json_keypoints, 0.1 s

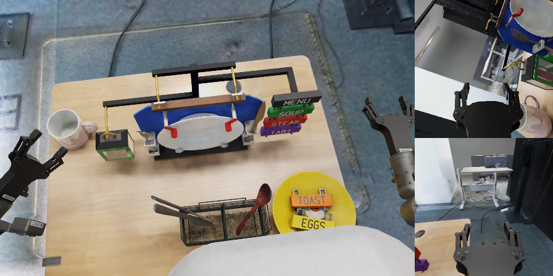R 402 -416 202, 99 -10 -11, -10 -99 0, 72. L 382 336 242, 70 -71 10, -17 -30 -94, 71. Camera 96 43 912, 36 -5 -93, -13 -99 0
{"right": {"points": [283.8, -404.1, 215.7, 407.1, -370.8, 202.0, 397.8, -461.8, 202.3]}, "left": {"points": [299.0, 421.0, 230.6, 374.6, 322.0, 199.7, 390.3, 349.1, 285.2]}}

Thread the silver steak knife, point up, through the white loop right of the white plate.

{"right": {"points": [283.9, -403.9, 215.7, 407.2, -370.3, 202.1, 397.7, -462.2, 202.3]}, "left": {"points": [293.2, 433.7, 220.8, 376.7, 341.3, 189.1, 396.7, 377.0, 271.5]}}
